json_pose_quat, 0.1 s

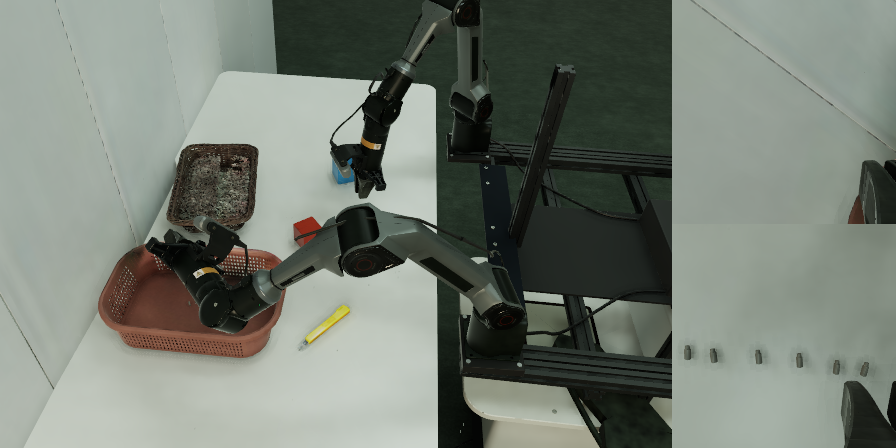R 249 -119 57, 14 7 -99, 43 -90 0, 16. L 579 224 203, 63 -77 -8, -53 -35 -77, 4. Camera 215 966 968, 6 -73 -69, -100 -9 1
{"right": {"position": [0.249, -0.119, 0.057], "rotation": [0.017, -0.972, -0.219, -0.077], "gripper": 0.016}, "left": {"position": [0.579, 0.224, 0.203], "rotation": [0.003, 0.467, -0.568, 0.678], "gripper": 0.004}}

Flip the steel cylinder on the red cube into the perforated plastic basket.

{"right": {"position": [0.246, -0.124, 0.044], "rotation": [0.001, -0.985, -0.172, 0.001], "gripper": 0.015}, "left": {"position": [0.578, 0.227, 0.202], "rotation": [-0.184, 0.300, -0.674, 0.650], "gripper": 0.000}}
